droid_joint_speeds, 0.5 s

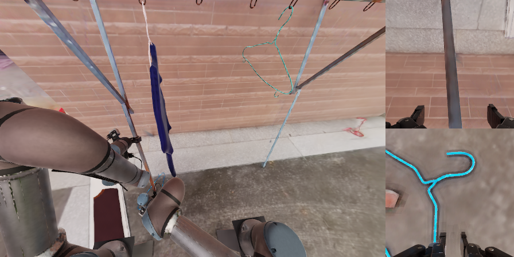R joints 142 13 59 -162 -92 -62, 291 273 51, 3 -2 -100, -91 -41 -2, 22. L joints 71 -54 136 -219 -74 -13, 599 322 646, 77 3 -64, -4 100 0, 88. Camera 67 6 1356, 63 -12 -77, -12 -99 5

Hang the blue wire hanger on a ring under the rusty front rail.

[-0.03, 0.01, -0.03, 0.02, 0.04, -0.02, 0.74, 0.00, 0.00, 0.00, 0.00, 0.00, 0.00, 0.00]
